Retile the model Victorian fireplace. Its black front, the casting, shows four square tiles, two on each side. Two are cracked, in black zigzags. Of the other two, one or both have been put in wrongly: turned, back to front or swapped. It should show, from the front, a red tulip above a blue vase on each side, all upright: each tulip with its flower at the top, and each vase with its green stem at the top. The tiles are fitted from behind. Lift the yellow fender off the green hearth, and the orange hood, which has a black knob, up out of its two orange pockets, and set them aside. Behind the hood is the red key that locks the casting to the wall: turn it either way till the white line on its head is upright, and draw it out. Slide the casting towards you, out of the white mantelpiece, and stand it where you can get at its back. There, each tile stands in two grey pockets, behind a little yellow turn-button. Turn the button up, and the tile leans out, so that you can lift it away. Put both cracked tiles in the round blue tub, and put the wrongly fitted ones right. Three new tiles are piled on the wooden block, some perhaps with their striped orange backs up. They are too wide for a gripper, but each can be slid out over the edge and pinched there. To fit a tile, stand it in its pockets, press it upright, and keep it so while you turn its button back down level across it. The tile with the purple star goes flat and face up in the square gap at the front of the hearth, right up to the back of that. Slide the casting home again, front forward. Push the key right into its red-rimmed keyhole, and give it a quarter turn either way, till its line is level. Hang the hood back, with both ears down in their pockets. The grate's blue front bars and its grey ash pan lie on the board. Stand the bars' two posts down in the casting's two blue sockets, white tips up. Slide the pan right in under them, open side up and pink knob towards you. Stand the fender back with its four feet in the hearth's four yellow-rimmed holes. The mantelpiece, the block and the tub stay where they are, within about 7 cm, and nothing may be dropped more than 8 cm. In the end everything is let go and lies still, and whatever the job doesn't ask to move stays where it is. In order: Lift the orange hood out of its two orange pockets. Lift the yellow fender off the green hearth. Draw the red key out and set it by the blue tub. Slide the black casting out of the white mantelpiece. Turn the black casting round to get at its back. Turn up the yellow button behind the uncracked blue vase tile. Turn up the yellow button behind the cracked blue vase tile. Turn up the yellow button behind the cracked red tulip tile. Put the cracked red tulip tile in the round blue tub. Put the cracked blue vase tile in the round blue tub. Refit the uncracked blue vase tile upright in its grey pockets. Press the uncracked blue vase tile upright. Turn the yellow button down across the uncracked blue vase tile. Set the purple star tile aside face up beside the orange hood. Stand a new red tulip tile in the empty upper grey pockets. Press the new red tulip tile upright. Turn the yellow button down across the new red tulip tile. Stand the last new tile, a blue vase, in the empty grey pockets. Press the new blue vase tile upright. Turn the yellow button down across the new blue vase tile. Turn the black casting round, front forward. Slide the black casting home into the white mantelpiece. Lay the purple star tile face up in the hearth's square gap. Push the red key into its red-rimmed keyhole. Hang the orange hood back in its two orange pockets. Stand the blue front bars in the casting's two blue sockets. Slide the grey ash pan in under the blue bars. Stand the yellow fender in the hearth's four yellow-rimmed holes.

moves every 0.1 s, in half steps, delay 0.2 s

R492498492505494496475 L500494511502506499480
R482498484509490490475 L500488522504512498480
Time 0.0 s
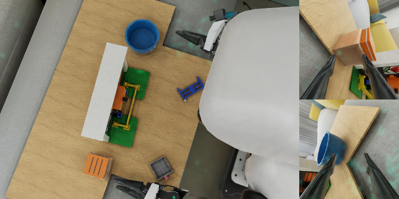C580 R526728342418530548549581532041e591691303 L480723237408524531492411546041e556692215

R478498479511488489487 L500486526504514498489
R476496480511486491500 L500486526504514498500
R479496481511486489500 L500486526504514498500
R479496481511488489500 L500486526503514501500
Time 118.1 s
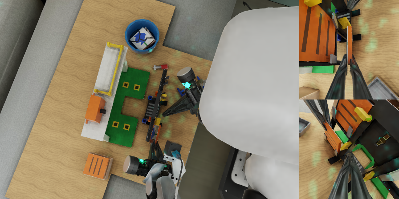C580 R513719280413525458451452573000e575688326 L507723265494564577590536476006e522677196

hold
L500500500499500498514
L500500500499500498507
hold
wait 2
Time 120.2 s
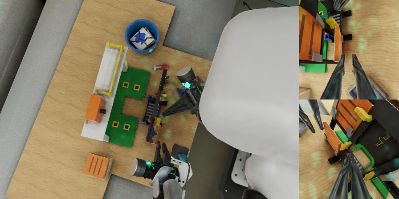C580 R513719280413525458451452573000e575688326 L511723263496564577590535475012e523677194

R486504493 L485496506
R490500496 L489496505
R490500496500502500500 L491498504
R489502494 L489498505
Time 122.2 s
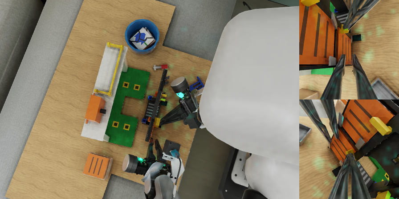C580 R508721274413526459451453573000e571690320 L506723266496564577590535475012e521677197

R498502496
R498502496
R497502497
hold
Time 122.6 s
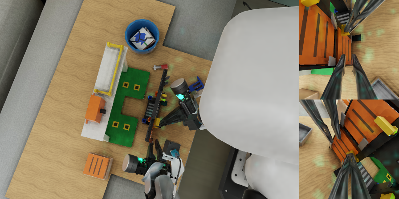C580 R508721274413526459451453573000e571690320 L506723266496564577590535475012e521677197

hold
hold
hold
hold
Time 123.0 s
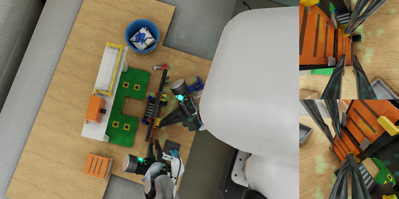C580 R508722273413525459451452573000e571691319 L506723266496564577590535475012e521677196

hold
R503500501 L505496491500500500504
R503498501 L510490483
R503498503 L508488477494498500500
R505498502 L502488475490498502500
R505500502 L494486481490502502500
R504500500 L487486484491504504500
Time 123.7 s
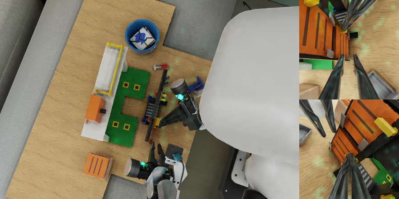C580 R508721274413525458452452573000e571690319 L508721262495566575590535475015e522675194

R504498500 L481482491498504505500
R505498502 L481480497502506504500
R505500502 L480480500506508504500
R505500502 L478480500506508504500
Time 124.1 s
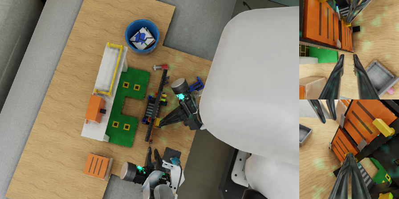C580 R509721274413525458452452573000e571690320 L505718259496569572589536471015e520671191

R505500502 L478482500504508505500
R505500502 L479482502506506504500
R507500501 L478484499505506507500
R506500500 L475486498503508507500
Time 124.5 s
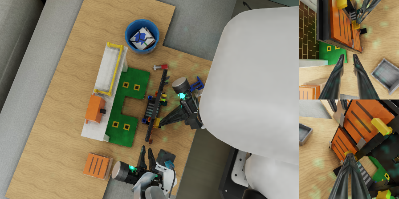C580 R509720274413525458452452573000e572690321 L501713260499565576586540467015e518669191

R504500500 L473490498499510509500
R505498502 L471492499498510512500
R505500502 L472494501500508511500
R505500502 L471496499498508512500
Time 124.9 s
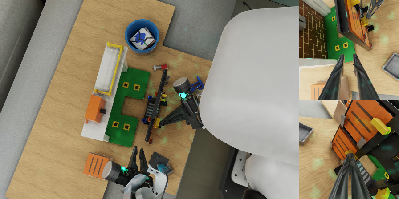C580 R510720274413525458452452573000e572690321 L496710259500564576581545462015e516668192

R505500502 L472498496497510512500e479484511
R505500502 L472500496494510511500e479482511
R505500502e512502497 L468500496493508514500
R507500501e514502496 L473502498495508513500
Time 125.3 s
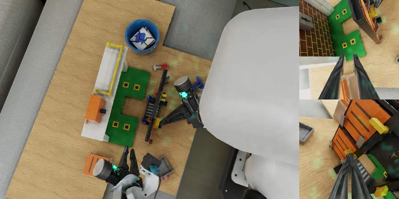C580 R510720275413525458452452573000e573690321 L490709259500565576574551456015e513666194

R504498500 L475502498495510513500
R504498500 L474504496495510513500
R505500502 L472506496495508513500
R505500502 L472506496493508514500e482486514
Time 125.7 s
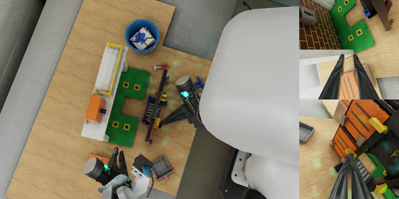C580 R511720275413525458452452573000e574690321 L484709258498568573565556449015e511665196

R505498502 L472504496493508514500e482484514
R505500502 L472502496493508514500
R505500502 L472506496493510514500
R505500502 L472506496493510514500
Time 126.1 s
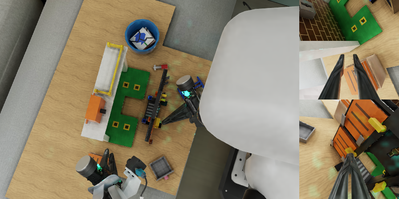C580 R512719275413525458451452573000e575690322 L478710257495572570556560442015e508663199

R505500502 L472504496495508513500
R505500502 L475504498495508513500
R504500500 L477504497494506511500
R503500501 L480504498494506511500
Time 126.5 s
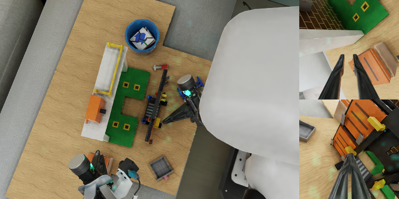C580 R513719276413525458452452573000e575690322 L473711256493574567547562437015e506662202

R503500501 L482504499496506510500
R505500502 L484504498497506508500
R505500502 L484504498495506509500
R504500500 L487504499495506509500
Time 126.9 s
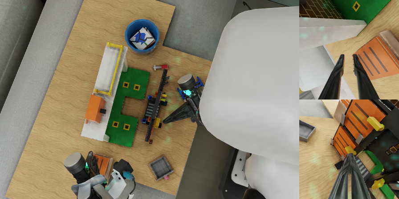C580 R513719276413525458452452573000e576689322 L468712255489576564538563432015e504662205

L488504498496504506500
R503500501 L488504498498504505500
R503500501 L489502500498504505500
R504502500 L491502499498504505500
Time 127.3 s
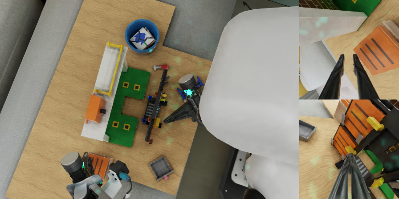C580 R513719276413525458452452573000e576689323 L465712255487577563532563429015e503662207

R504502500 L493502499498504505500
L493504499
R503500501 L493504499497502503500
L496502500
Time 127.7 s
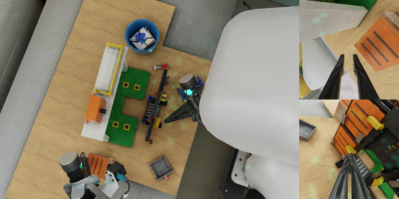C580 R514719276413525459452452573000e576689323 L463712255486577562529563428015e503662208

L496502500
L496502500499502503500
R503500501 L496502500497504503500
L496504500
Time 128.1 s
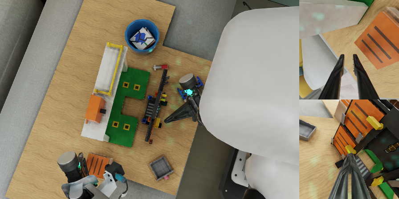C580 R514719276413525458452452573000e576689323 L462713255485578561527563427015e502662209

L496504500497502503500
R503500501 L496502500
L494502500500502504500
L495502498500504504500
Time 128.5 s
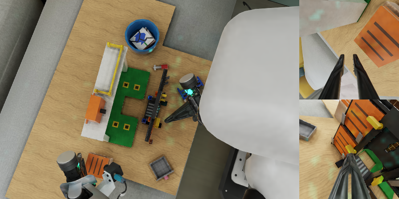C580 R514719276413525458451452573000e576689323 L461713254485578560525562426015e502662211

L495504498
L496502500497502503500
hold
hold
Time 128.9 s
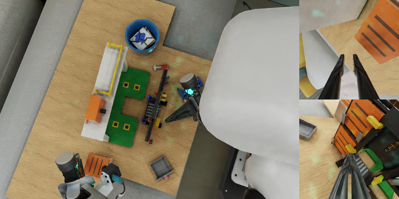C580 R514719276413525458451452573000e577689323 L460713254484578560522562425015e502662212

hold
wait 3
L500512500
L502520499
L506516500
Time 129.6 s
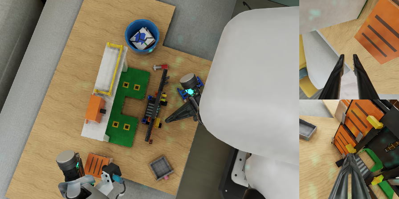C580 R514719276413525458451452573000e577689323 L460713254483578560521562424015e502662212

L508506499
L516502496
L521500493
L521500493
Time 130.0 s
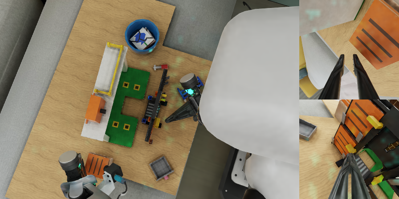C580 R514719276413525458451452573000e577689323 L461716254483579560521562424015e502663212

L520500496
L514500496
L508500499
L502490499504498500500
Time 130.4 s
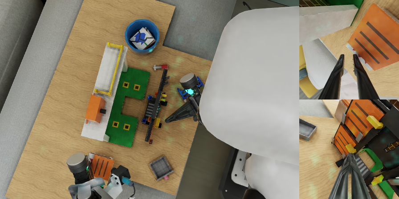C580 R514719276413525458451452573000e577689323 L465716253483579559521562424015e504662207

L499482498507498501500
L505486491516496506500
L513494486524494510500
L518500481525492509500
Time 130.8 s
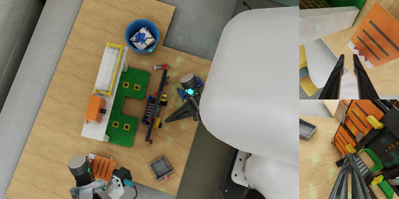C580 R514719276413525458451452573000e577689323 L466714252481576563521565427015e505662204

L516498482525492509500
L518498481525494509500
L518500481525494509500
L518500481525494509500
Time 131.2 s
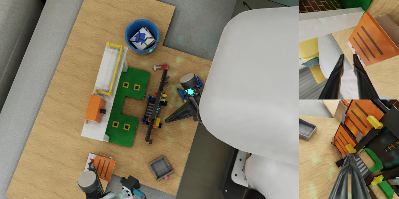C580 R514719276413525458451452573000e577689323 L469713249473561574518579442015e509663197

L518498481525494509500
L518498481525492509500
L518498481525492509500
L518498481524494510500
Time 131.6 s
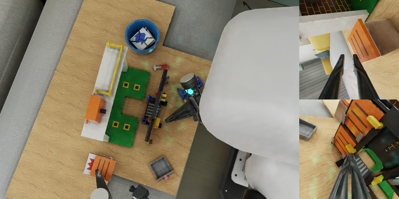C580 R514719276413525458451452573000e577689323 L473712245465544583514590459015e513664193

L516500480524492510500
L516502480525492509500
L516502482525494509500
L509502490516496506500
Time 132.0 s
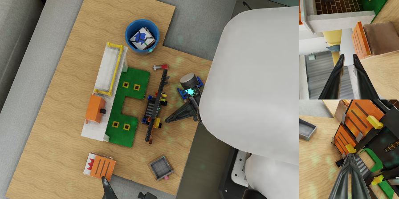C580 R514719276413525458451452573000e577689323 L476711241459525588509597477015e517667191

L504510494510496504500e521528504
L503514497513496505500e531542511
L507518495512496503500
L503514497510496504500
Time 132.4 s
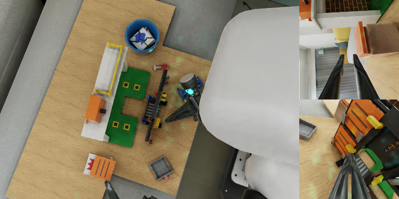C580 R514719276413525458451452573000e577689323 L478712239455511589504599489015e520671192

L501514497508496503500
L501514497507496501500
L502512499507498501500
L502506499
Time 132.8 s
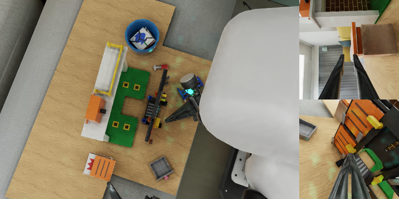C580 R514719276413525458451452573000e577689323 L478715238453505588502600496015e525678195

L499502503503498501500
L495502504e509516516
L496504506503498501500e510518518
L498504505
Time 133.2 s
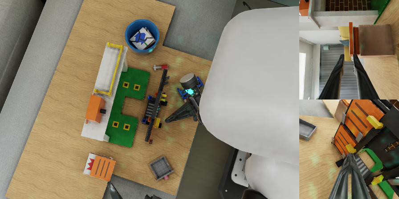C580 R514719276413525458451452573000e577689323 L478717239453502588501600498015e526681197

L498502505503500501500
L497502503
L496500506
L496500506
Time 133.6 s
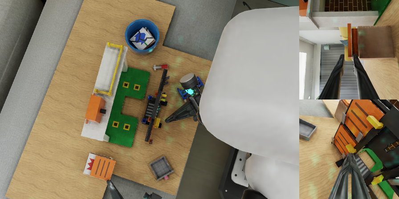C580 R514719276413525458451452573000e577689323 L478717240452501588501600499015e527683200

L498500505e510512513
L498500505e511514515
L497500503
L498500505
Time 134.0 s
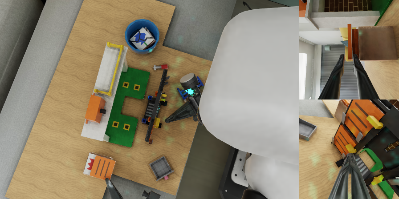C580 R514719276413525458451452573000e577689323 L477717241453501588500600499015e527685202

L496500506
L496500506
L498502505
hold
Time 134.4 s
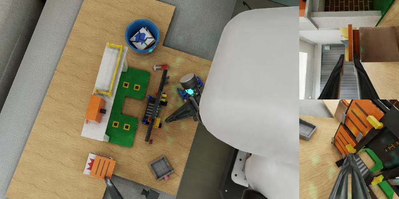C580 R514719276413525458451452573000e577689323 L476717242452500588500600500015e528685203

hold
hold
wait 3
L500500500500500500484
L500500500500500500484
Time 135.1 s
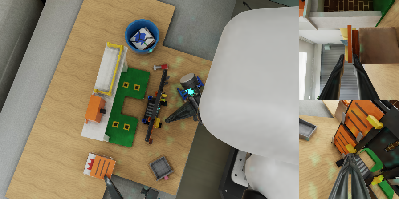C580 R514719276413525458451452573000e577689323 L476717242452500588500600500015e527685203

L500500500500500500495
L500500500500500500495
L500500500500500500495
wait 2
L501488497
L503478497
L506476498505498487495
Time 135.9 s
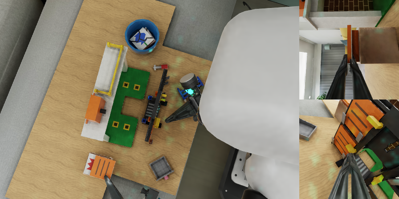C580 R514719276413525458451452573000e577689323 L476717243452500588500600500005e528685203

L507478501511496476495
L510480504514496470495
L511484506515498468495
L509486507515498468495e518502492
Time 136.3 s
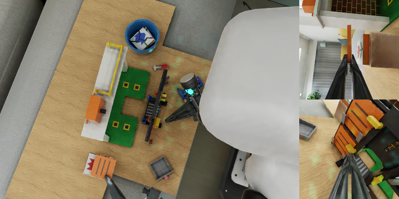C580 R514719276413525458451452573000e577689323 L477713243451501587510599504005e531684199

L507486506515496468495e519502494
L509486507515494468495
L510486509515496468495
L509486507515498468495
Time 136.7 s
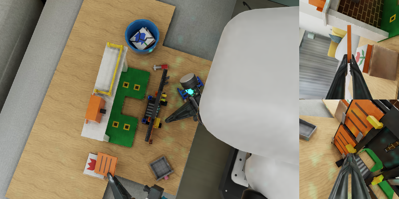C580 R514719276413525458451452573000e577689323 L479709245450504586537592517005e535684196

L509486507515498468495
L508486508514496466495
L508486508514496466495
L509486507515496468495
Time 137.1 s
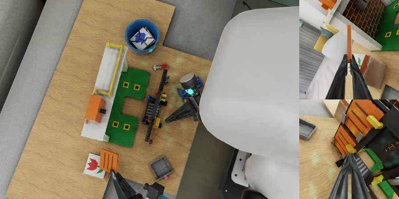C580 R514719276413525458451452573000e577689323 L481707247449508586558577527005e537683194

L509486507515496468495
L510486509515498468495
L510486509515498468495
L510484509515496468495
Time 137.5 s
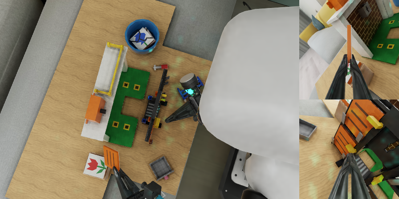C580 R514719276413525458451452573000e577689323 L483704249449512585574557536005e539683193

L510484509516496467495
L510486509516496467495
L510486509514496466495
L510486509514498466495
